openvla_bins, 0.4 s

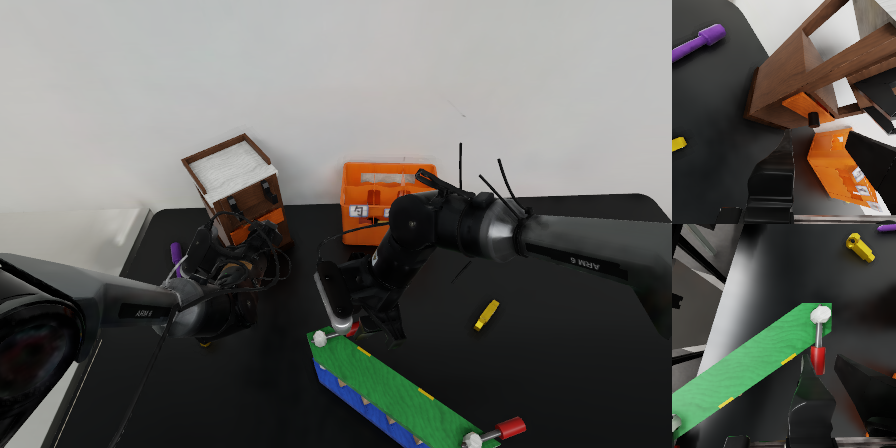R 32 148 529, -29 71 64, -32 -71 63, 31. L -140 35 639, 0 -33 94, 54 -79 -28, 67. Camera 628, -4 -65 -76

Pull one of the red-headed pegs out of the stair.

127 130 130 128 128 128 77 128 128 128 128 128 128 175
